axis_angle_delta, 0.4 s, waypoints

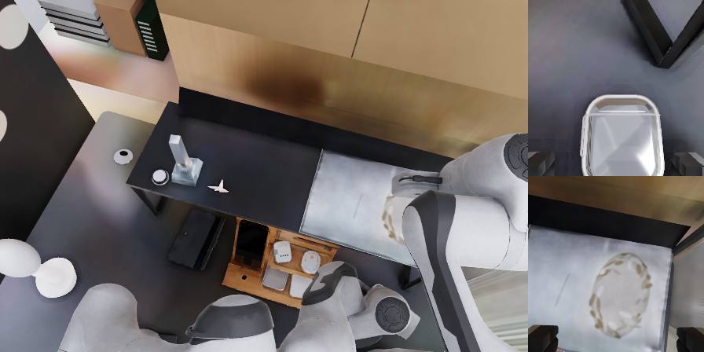R 330 -313 433, 23 -1 -97, -2 -100 0, 78. L 191 -297 30, 25 -15 -96, -55 -84 -1, 76. Camera 8 6 1133, 43 2 -90, 8 -100 1

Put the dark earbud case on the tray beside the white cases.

right gripper: 7.8
left position: 0.3 -1.0 -1.1; rotation: -0.81 -0.04 -0.58 0.6; gripper: 7.8
